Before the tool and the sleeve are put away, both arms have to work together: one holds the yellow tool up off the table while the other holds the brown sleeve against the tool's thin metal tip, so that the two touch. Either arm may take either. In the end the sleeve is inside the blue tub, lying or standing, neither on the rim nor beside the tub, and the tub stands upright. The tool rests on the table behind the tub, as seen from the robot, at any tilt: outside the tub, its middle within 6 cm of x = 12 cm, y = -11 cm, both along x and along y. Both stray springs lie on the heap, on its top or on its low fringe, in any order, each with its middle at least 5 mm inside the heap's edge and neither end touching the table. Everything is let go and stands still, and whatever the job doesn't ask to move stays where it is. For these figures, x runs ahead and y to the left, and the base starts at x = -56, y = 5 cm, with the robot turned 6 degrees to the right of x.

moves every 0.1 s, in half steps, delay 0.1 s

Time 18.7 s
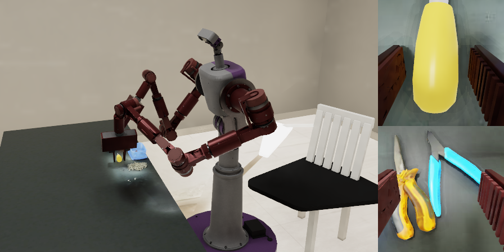C520 R404676738446582479463500593051e467699776 L410699689489594533595500532040e484661612 E500549

L518452445488476492494
L535470400485466489494
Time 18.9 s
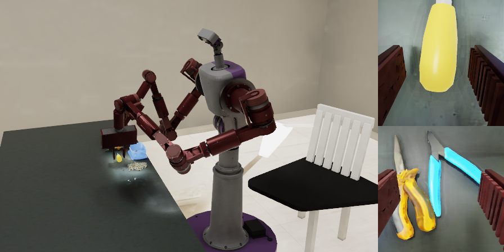C520 R404676738446582479463500593051e467699776 L411694687490595529593499538038e482659611 E500549

L538486382485466489491e514498431
L540496376485466489493e521504429
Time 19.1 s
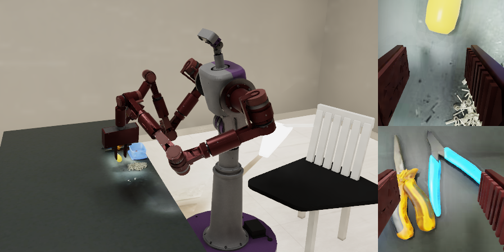C520 R404676738446582479463500593051e467699776 L415691676490597522587497550033e483658605 E500549

L542500377485468489491
L545504374483468488493
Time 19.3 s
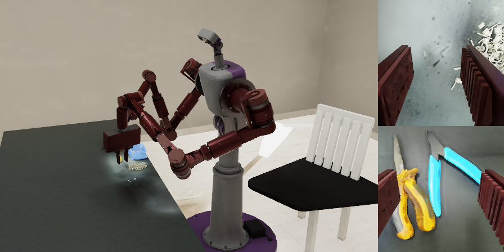C520 R404676738446582479463500593051e467699776 L419691662492599515579497561028e485658598 E500549

L538518390483464488493
L532534409483464488494
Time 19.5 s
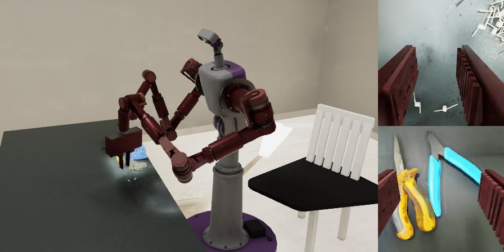C520 R404676738446582479463500593051e467699776 L424691650495600508571497571023e488660592 E500549

L519534449488476492500
L506528483493488496500
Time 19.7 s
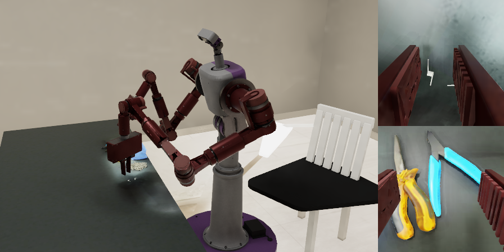C520 R404676738446582479463500593051e467699776 L426695641498600503561499579020e490661590 E500549

L501516498
L502504501
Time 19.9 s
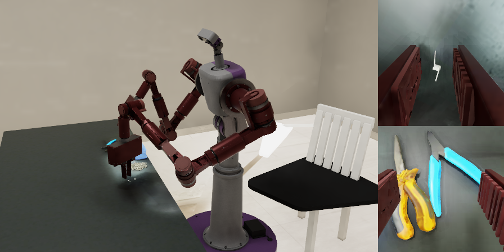C520 R404676738446582479463500593051e467699776 L427697640500600500558500581019e490662589 E500549

hold
hold
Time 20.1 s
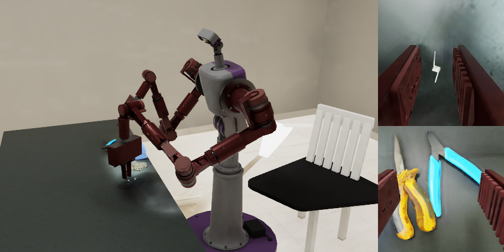C520 R404676738446582479463500593051e467699776 L427697640500600500558500581019e491662589 E500549

L501504498
L501506498
L503508499
L504508499
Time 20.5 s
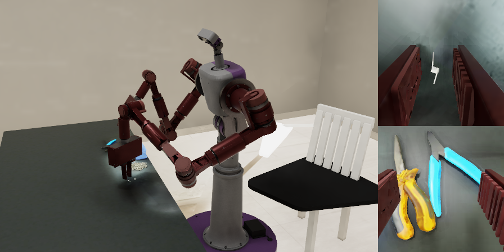C520 R404676738446582479463500593051e467699776 L427698640500600500558500581019e491662589 E500549

L504506499
L503506499
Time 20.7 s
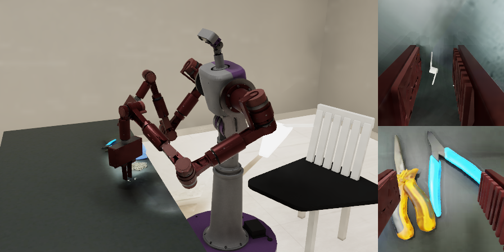C520 R404676738446582479463500593051e467699776 L427699640500600500558500581019e491663589 E500549

L503508499
L503508497
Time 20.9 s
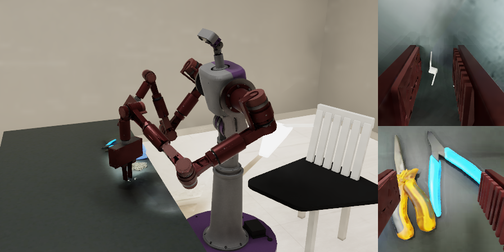C520 R404676738446582479463500593051e467699776 L428699640500600500558500581019e492663589 E500549

L503508497
L503506499
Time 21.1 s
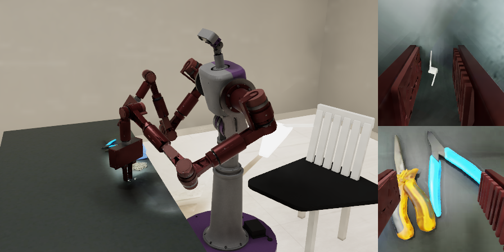C520 R404676738446582479463500593051e467699776 L428700639500600500558500581019e492664589 E500549

L502506501
L500508500
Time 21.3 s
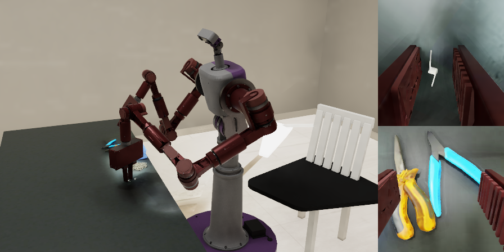C520 R404676738446582479463500593051e467699776 L428701639500600500558500581019e492664589 E500549

L500506500
L500500500
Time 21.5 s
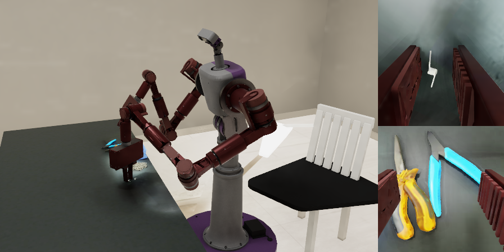C520 R404676738446582479463500593051e467699776 L428701639499600500558500581019e492664589 E500549

hold
L502500501
L502498501
hold
L500500500500500500481
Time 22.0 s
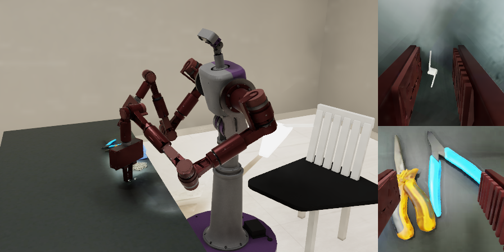C520 R404676738446582479463500593051e467699776 L428701639499600500558500581019e492664589 E500549

L500500500500500500481
hold
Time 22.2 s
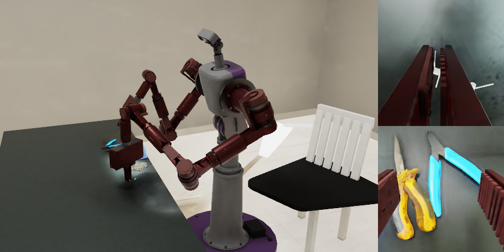C520 R404676738446582479463500593051e467699776 L428701639499600500558500581003e492664589 E500549

hold
hold
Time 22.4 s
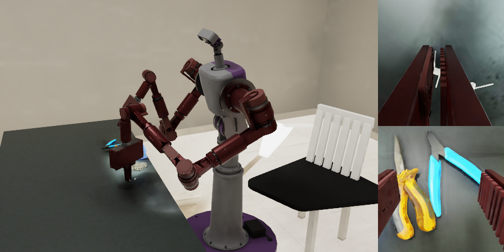C520 R404676738446582479463500593051e467699776 L428701639499600500558500581003e492664589 E500549

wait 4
L501472504500506500498
L501444509500510500498
L506454559500526500498
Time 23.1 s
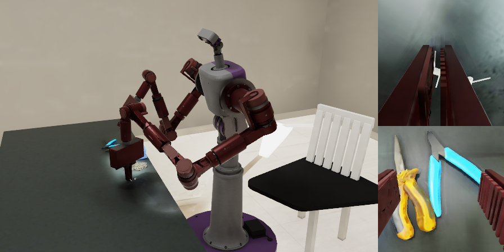C520 R404676738446582479463500593051e467699776 L429696640500600500561500580003e491662590 E500549

L513470609500544500498
L517486634500548500498
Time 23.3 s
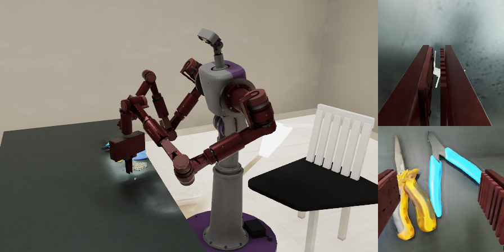C520 R404676737446582479463500593051e467699776 L430692651500600500573500569003e487660595 E500549

L515498633500546500498
L511516601500538500498
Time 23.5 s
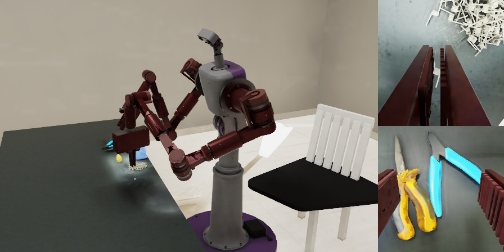C520 R404676737446582479463500593051e467699776 L432692665500600500584500555003e484658603 E500549

L509530562500530500498
L504526527500518500498e497496503
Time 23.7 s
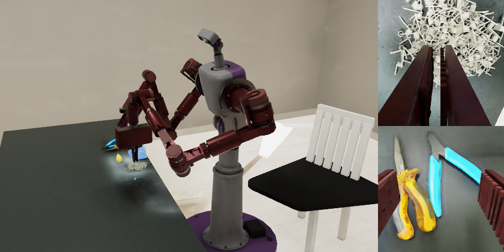C520 R404676738446582479463500593051e467699776 L432693671500600501588500547003e482657607 E500549

L501518509500508500498e499494491
L502510501
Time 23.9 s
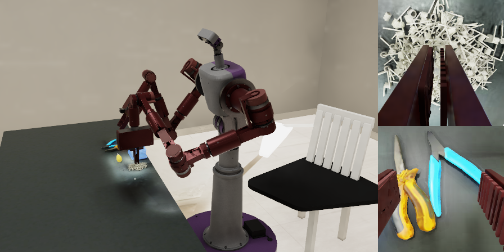C520 R404676738446582479463500593051e467699776 L433697674500600500591500542003e482657607 E500549

hold
hold
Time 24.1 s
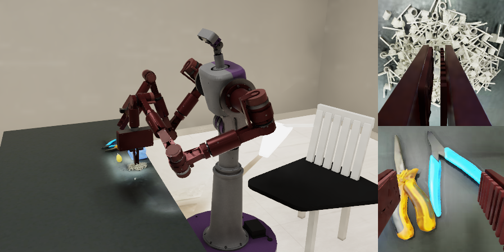C520 R404676738446582479463500593051e467699776 L433697673500600500591500541003e482657607 E500549

hold
L504500499
L509500497
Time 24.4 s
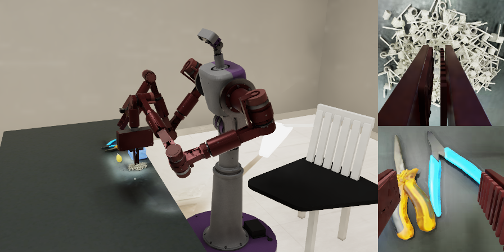C520 R404676738446582479463500593051e467699776 L433697674500600500591500541003e482657606 E500549

L507500498
hold
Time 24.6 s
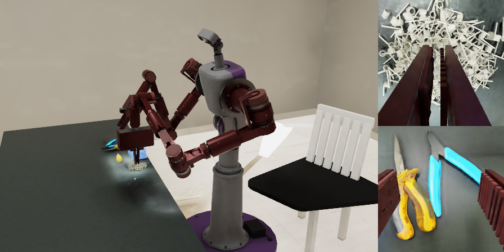C520 R404676738446582479463500593051e467699776 L434697673499600501591500541003e482657606 E500549

hold
hold
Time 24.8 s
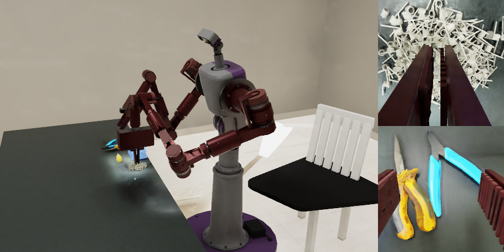C520 R404676738446582479463500593051e467699776 L434697673499600501591500541003e483657606 E500549

L501502498500500500514
L500502500500500500507
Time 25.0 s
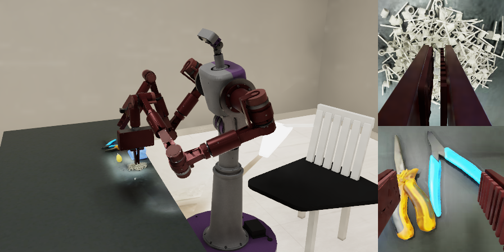C520 R404676738446582479463500593051e467699776 L434697673499600501591500541007e483657606 E500549

hold
hold
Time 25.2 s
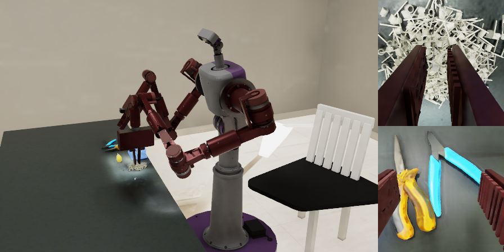C520 R404676738446582479463500593051e467699776 L434697673499600501591500541010e483657606 E500549

hold
hold
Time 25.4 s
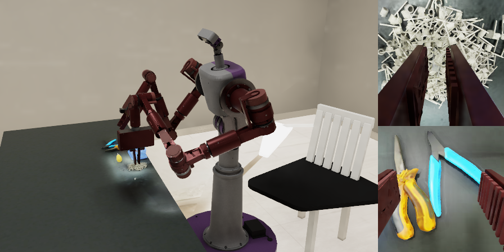C520 R404676738446582479463500593051e467699776 L434697673499600501591500541010e483657606 E500549

hold
L501480496500514500500
L501458492500526500500
L502468463500544500500
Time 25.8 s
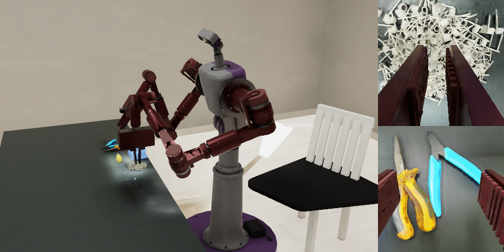C520 R404676738446582479463500593051e467699776 L435695673500600500594500534010e482656605 E500549

L503486434500558500500
L504498417500558500504
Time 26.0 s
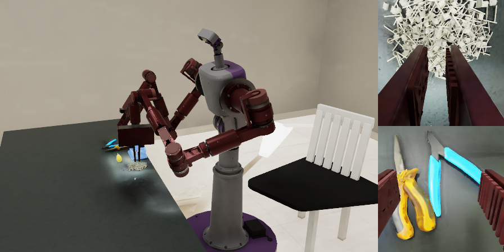C520 R404676738446582479463500593051e467699776 L435692668500600500599500515010e482654601 E500549

L504500415500560500500
L504502417500558500500
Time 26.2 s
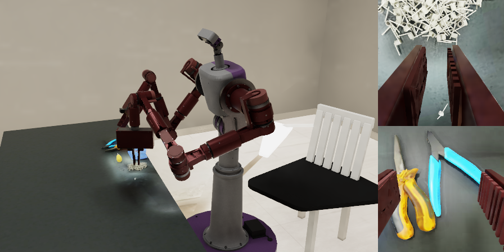C520 R404676738446582479463500593051e467699776 L435692659500600500600500491013e484654594 E500549

L504502417500558500500
L503518438500556500500
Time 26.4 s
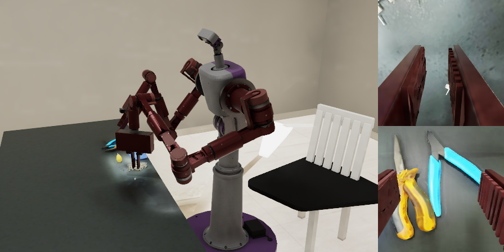C520 R404676738446582479463500593051e467699776 L436692648500600500593500463014e488653585 E500549

L502534454500550500500
L502532475500534500500
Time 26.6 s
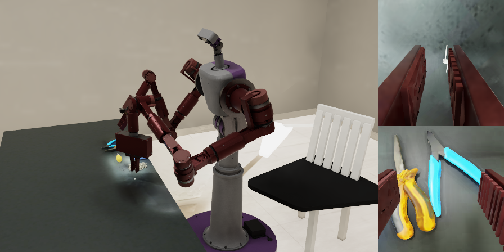C520 R404676738446582479463500593051e467699776 L436693644499600500586501449014e490653581 E500549

L501526490500518500500
L501514498500508500500
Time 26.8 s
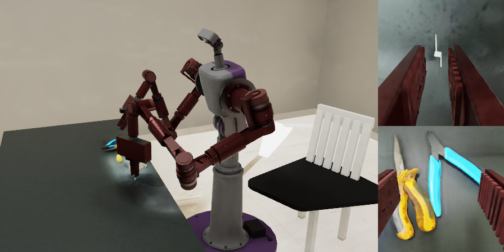C520 R404676738446582479463500593051e467699776 L436696642499600500580501440014e492654579 E500549

L501504498e503510505
hold
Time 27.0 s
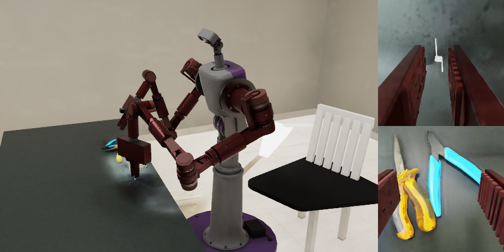C520 R404676738446582479463500593051e467699776 L436698642499600500579501438014e492654579 E500549

hold
hold
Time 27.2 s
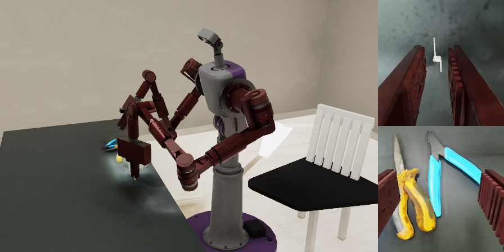C520 R404676738446582479463500593051e467699776 L436698642499600500579501439014e492655579 E500549

hold
L497502501500500500486
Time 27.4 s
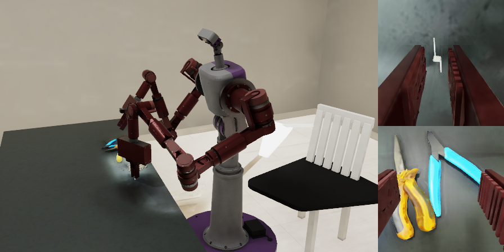C520 R404676738446582479463500593051e467699776 L436698642499600500579501439014e492655579 E500549

L495504503501500498486
L493504502
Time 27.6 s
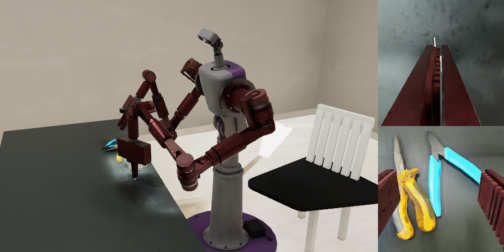C520 R404676738446582479463500593051e467699776 L435698642499600500579501439000e492655579 E500549

L494504500
L494502500
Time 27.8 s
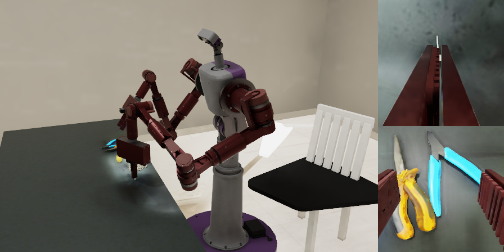C520 R404676738446582479463500593051e467699776 L435699642500600500579500439000e492655580 E500549

L493502502
L497504501
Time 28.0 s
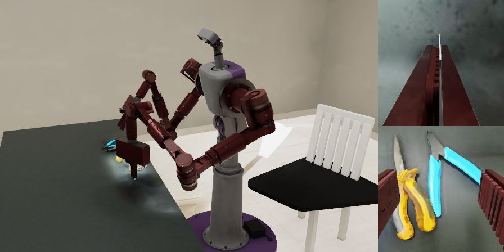C520 R404676738446582479463500593051e467699776 L434699642500600501579500439000e492655580 E500549

L500508500
L500506500
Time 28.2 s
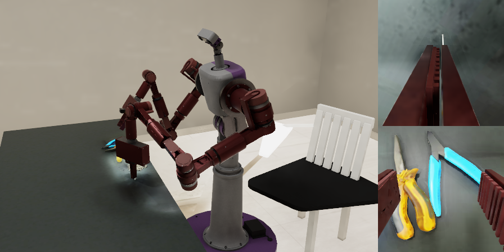C520 R404676738446582479463500593051e467699776 L434699642500600501579500439000e492655580 E500549

L500504500
L500506500
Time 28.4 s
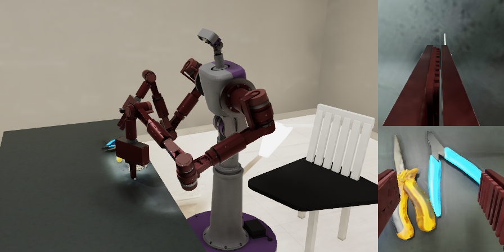C520 R404676738446582479463500593051e467699776 L434699642500600501579501439000e492655580 E500549

L500508500
L500508500
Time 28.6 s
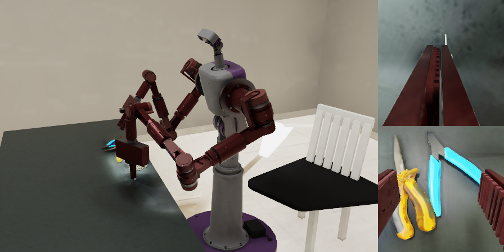C520 R404676738446582479463500593051e467699776 L434700642500600501579501439000e492655580 E500549

L500500500
L500500500
